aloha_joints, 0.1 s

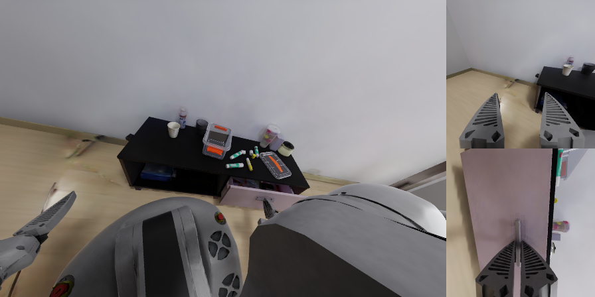R joints -112 -12 21 -86 -51 4 -38, 138 -599 189, 81 -51 -30, 25 -16 95, 13. L joints 128 -3 -7 -163 -4 17 -5, 327 259 433, 92 1 -39, 1 -100 0, 119. Base. Head -31 47. Camera 45 -6 873, 56 -50 -66, -43 -86 28
[2.243, -0.056, -0.127, -2.842, -0.077, 0.299, -0.087, 0.99, -1.952, -0.202, 0.366, -1.501, -0.893, 0.076, -0.662, 0.11, 0.000, 0.000, 0.000, -0.548, 0.827]

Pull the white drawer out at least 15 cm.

[2.243, -0.056, -0.127, -2.842, -0.077, 0.299, -0.087, 0.99, -1.986, -0.182, 0.352, -1.489, -0.903, 0.091, -0.715, 0.00, 0.000, 0.000, 0.000, -0.547, 0.826]
